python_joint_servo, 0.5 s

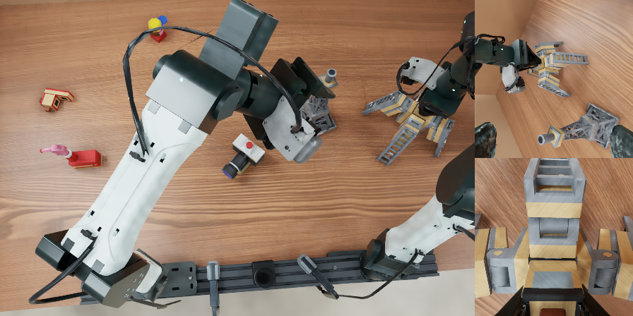R joints -21 106 96 -79 1 -73, 322 -382 141, 1 1 -100, 78 -62 0, 31. L joints -39 93 110 -69 40 100, 227 -74 362, -1 -78 -62, -47 55 -69, 67. Camera -4 50 883, 31 -1 -95, -7 -100 -1
right.servo_j([-0.368, 1.856, 1.672, -1.377, 0.014, -1.278])
right.gripper.move(0.031)
left.servo_j([-0.673, 1.620, 1.917, -1.202, 0.703, 1.748])
left.gripper.move(0.067)

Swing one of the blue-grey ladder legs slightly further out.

right.servo_j([-0.366, 1.853, 1.708, -1.400, 0.016, -1.277])
right.gripper.move(0.068)
left.servo_j([-0.665, 1.606, 1.907, -1.210, 0.711, 1.758])
left.gripper.move(0.068)
